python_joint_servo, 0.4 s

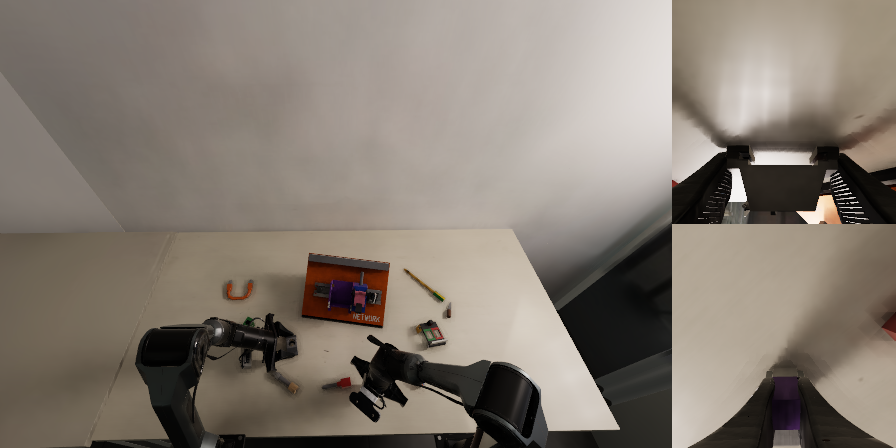R joints 55 99 -43 1 40 -89, 157 -95 22, 0 0 -100, 64 77 0, 14. L joints 1 112 -37 -78 47 -30, 275 153 17, 12 -70 -70, 99 17 -1, 57. Camera -52 34 926, 67 -2 -74, -1 -100 2
right.servo_j([0.964, 1.725, -0.757, 0.018, 0.691, -1.549])
right.gripper.move(0.014)
left.servo_j([0.019, 1.949, -0.654, -1.363, 0.813, -0.526])
left.gripper.move(0.057)

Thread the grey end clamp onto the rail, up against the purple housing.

right.gripper.move(0.000)
left.servo_j([0.020, 1.946, -0.656, -1.356, 0.815, -0.533])
left.gripper.move(0.016)
